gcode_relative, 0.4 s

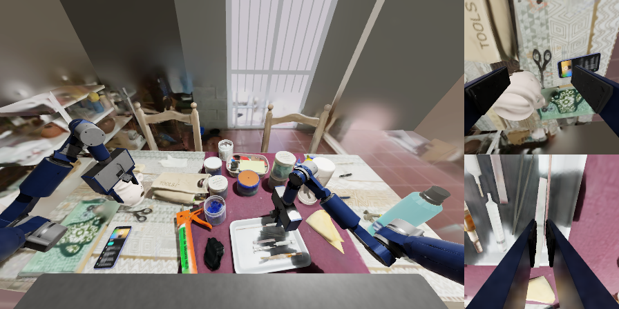R 448 -215 45, 0 0 -100, 99 16 0, 10. L 508 441 197, 1 0 -100, -99 16 -1, 86. Base. Camera 115 1 719, 78 0 -63, 0 -100 1

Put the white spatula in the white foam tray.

T1 G91 G1 X-12.0 Y4.4 Z-0.5 A0.0 B0.0 C2.7 S5.0
